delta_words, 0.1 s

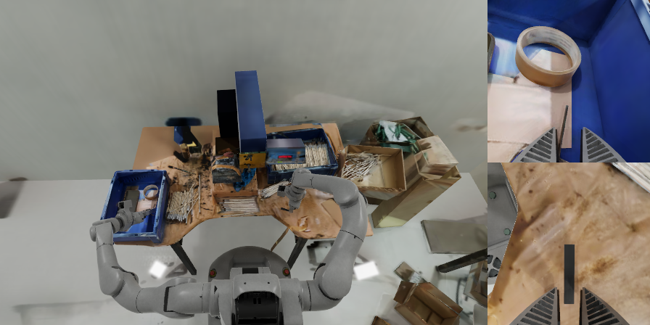R 259 1420 651, 1 100 1, 33 -1 94, 22. L -526 1414 645, 33 73 60, 92 -38 -4, 25. Camera 1445, 0 83 56, 100 0 0

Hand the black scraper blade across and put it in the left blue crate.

R left 1 down 6 away 1 tipaway 0 open 1 L right 0 open 2
